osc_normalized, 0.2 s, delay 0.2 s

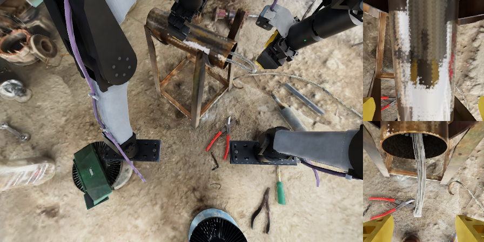R 277 -206 478, 30 41 -86, 84 -54 4, 54. L 386 15 503, 31 10 -95, 83 -52 21, 93. Camera -44 -6 851, 28 10 -95, 3 -100 -9

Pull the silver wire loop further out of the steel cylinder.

[-0.001, 0.000, -0.003, 0.003, -0.003, 0.002, -0.17, 0.001, 0.001, -0.004, 0.000, 0.000, 0.000, -1.00]
